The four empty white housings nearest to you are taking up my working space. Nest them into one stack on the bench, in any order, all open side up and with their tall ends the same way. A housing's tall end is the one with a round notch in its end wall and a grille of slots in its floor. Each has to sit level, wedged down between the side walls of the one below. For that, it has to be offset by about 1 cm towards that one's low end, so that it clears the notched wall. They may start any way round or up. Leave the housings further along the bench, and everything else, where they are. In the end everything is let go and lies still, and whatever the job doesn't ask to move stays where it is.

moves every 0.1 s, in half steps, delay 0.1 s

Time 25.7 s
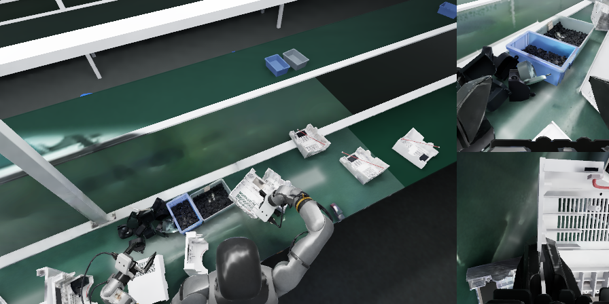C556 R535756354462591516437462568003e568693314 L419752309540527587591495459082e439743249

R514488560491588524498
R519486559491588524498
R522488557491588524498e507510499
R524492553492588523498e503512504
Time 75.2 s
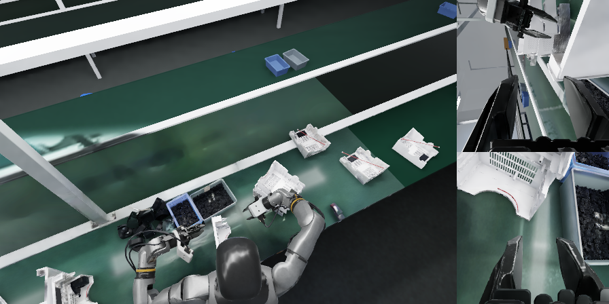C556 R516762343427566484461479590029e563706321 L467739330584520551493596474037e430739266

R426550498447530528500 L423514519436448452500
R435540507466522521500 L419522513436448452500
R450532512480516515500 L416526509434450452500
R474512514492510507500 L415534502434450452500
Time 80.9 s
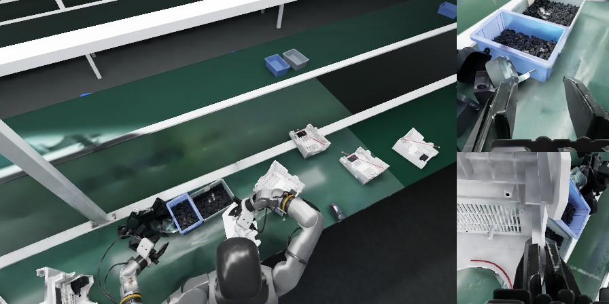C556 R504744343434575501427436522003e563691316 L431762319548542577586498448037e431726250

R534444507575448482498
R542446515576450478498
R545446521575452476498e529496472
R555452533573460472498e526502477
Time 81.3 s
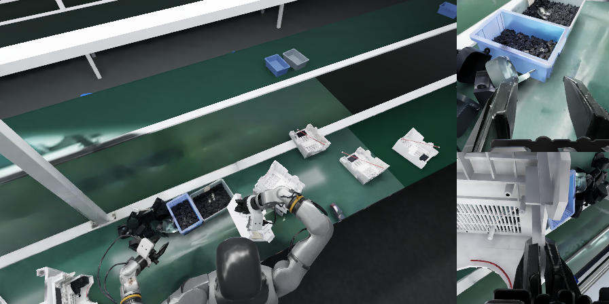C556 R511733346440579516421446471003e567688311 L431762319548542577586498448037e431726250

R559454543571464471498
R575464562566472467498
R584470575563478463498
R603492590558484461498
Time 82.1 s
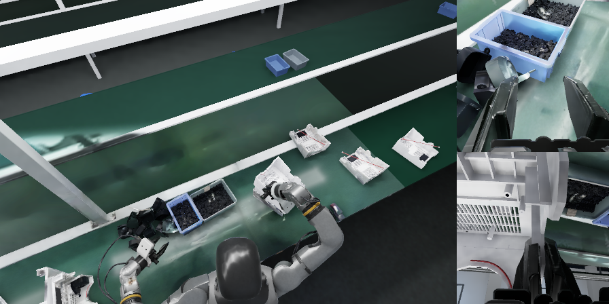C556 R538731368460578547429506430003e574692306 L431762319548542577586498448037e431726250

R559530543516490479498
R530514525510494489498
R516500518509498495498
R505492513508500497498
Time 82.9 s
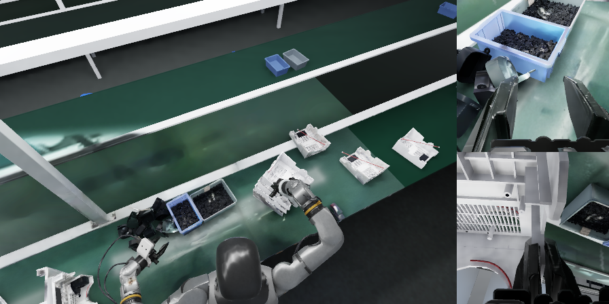C556 R545735373464579550434516427003e575694307 L431762319548542577586498448037e431726250

R502494505
R500496504
R499496502
hold
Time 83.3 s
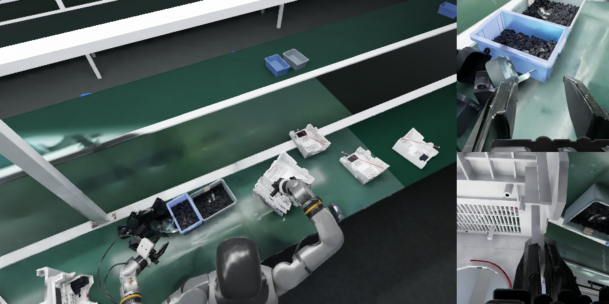C556 R546734374464578551433517427003e575694307 L431762319548542577586498448037e431726250

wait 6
R500506500
R500512500
R500518500
R501522498
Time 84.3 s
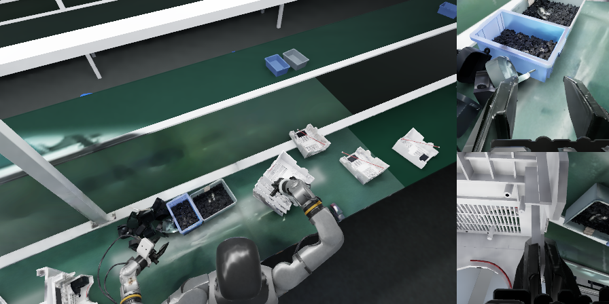C556 R545735374464578551434517427003e575695307 L431762319548542577586498448037e431726250

R504522497
R505516498
R505516498
R504518497
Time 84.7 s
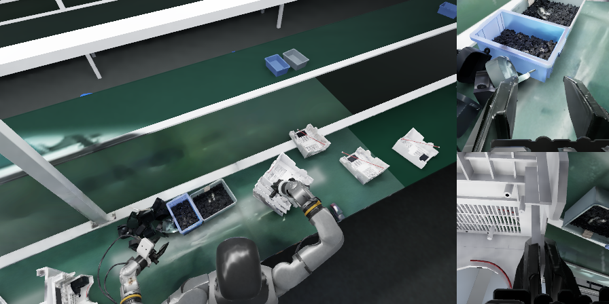C556 R545737374464578551434518427003e575695307 L431762319548542577586498448037e431726250

R504520497
R499514493e501492494
R496508489e500488491
R494508484
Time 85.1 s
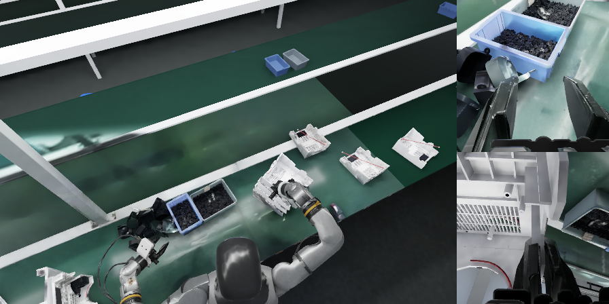C556 R544738373464577552434518427003e575695307 L431762319548542577586498448037e431726250

R497514483
R497510488
R495508491491500505498
R498508495483498508498
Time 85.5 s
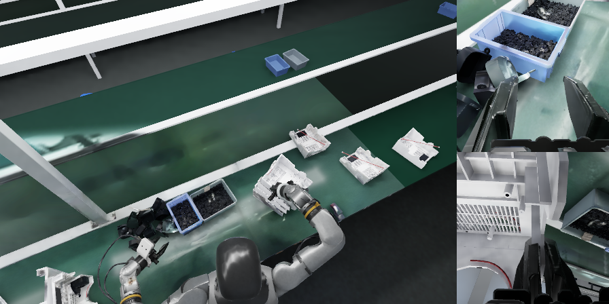C556 R544739372465577552434519427003e575694306 L431762319548542577586498448037e431726250

R503508499476500509498
R505508503475500506498
R505510504477500498498
R505512504479500492498
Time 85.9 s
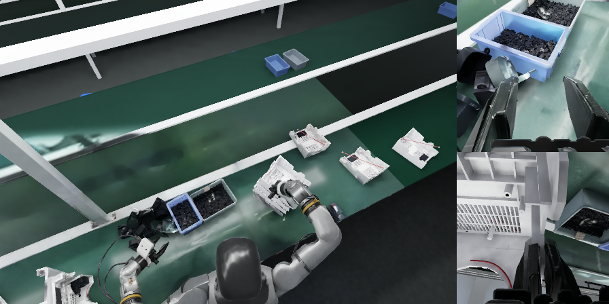C556 R544740373461582542434507425003e572694309 L431762319548542577586498448037e431726250

R507512503486502493498
R507516503493502497498e484492510
R505518503e489492506
R505520503
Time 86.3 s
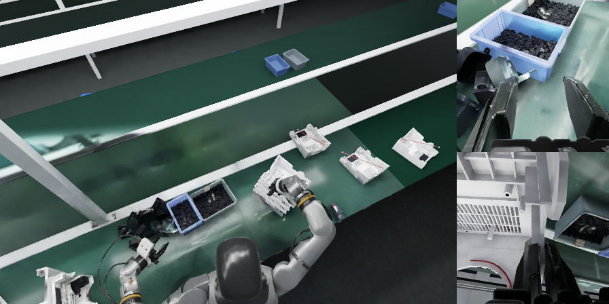C556 R544742374464585538434506425003e569693312 L431762319548542577586498448037e431726250

R507522503
R506516501
R509514500
R507512499
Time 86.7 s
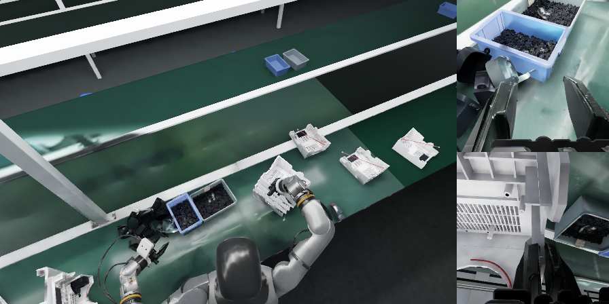C556 R544743374463585537434505425003e568693313 L431762319548542577586498448037e431726250

R507512499
R507512499
R507512499
R507512499
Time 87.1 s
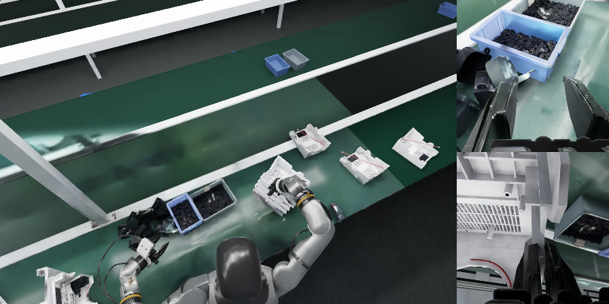C556 R544743374463585537435504425003e568693313 L431762319548542577585498448037e431726250

R507510499
R504506500498500499520
R500502500500500500520
R500500500500500500514
hold
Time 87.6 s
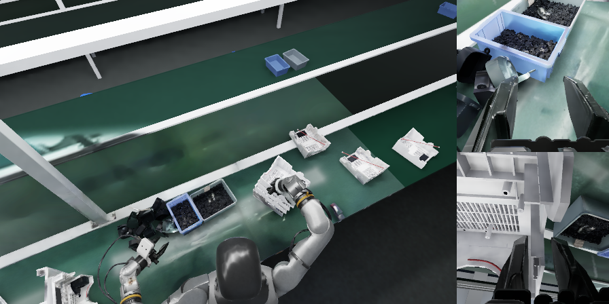C556 R543743375463585537435505424021e568693313 L431762319548542577586498448037e431726250

hold
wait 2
R511478485
R523454475497502501500
R532434464
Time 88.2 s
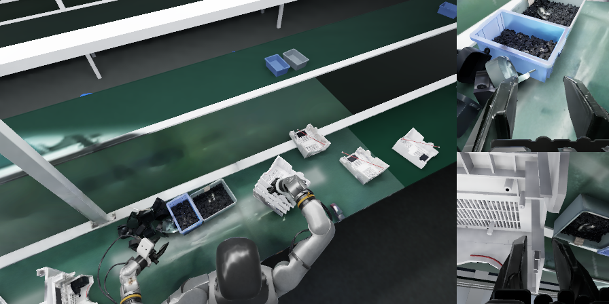C556 R544738373462584539435505424021e569691310 L431762319548542577585498448037e431726250

R537432460496502498500
R529458461499502497540
R525490461497502496540
R515508474495500496540
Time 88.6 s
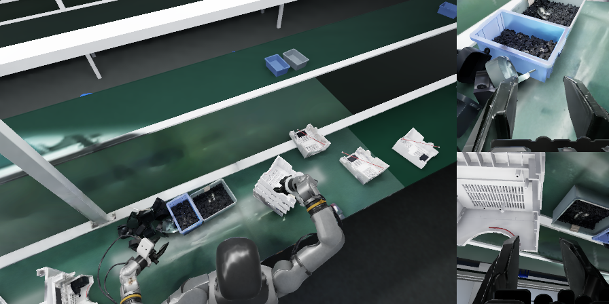C556 R550728367461583539434504425053e573688304 L431762319548542577585498448037e431726250

R505508489497498496528e500492491
R504506497497500496516
R501508498498500499506
R503510499
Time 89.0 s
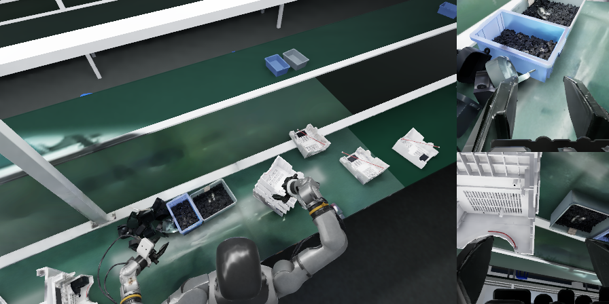C556 R551729366463584539434505425081e574687302 L431762319548542577585498448037e431726250

R500506500
hold
hold
hold
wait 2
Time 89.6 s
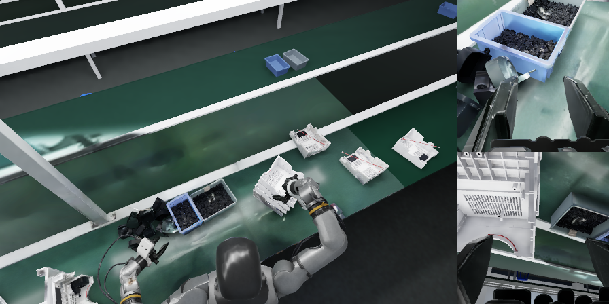C556 R551729366463584539434505425081e573687302 L431762319548542577585498448037e431726250

hold
hold
hold
hold
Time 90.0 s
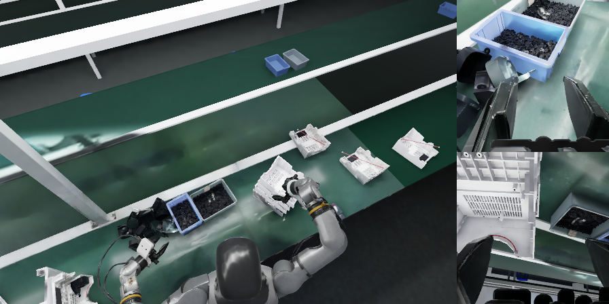C556 R551729366463584539434505425081e573687302 L431762319548542577585498448037e431726250

hold
hold
hold
hold
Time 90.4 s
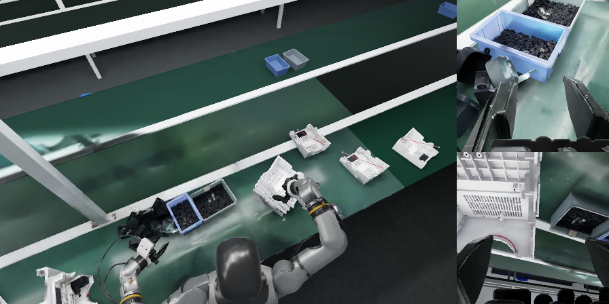C556 R551729366463584539434505425081e573687302 L431762319548542577585498448037e431726250

hold
hold
hold
hold
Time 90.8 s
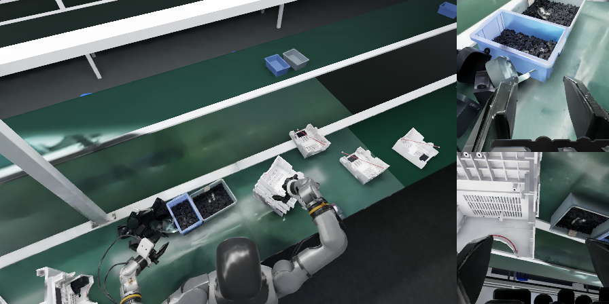C556 R550729366463584539434505425081e573687302 L431762319548542577585498448037e431726250

done
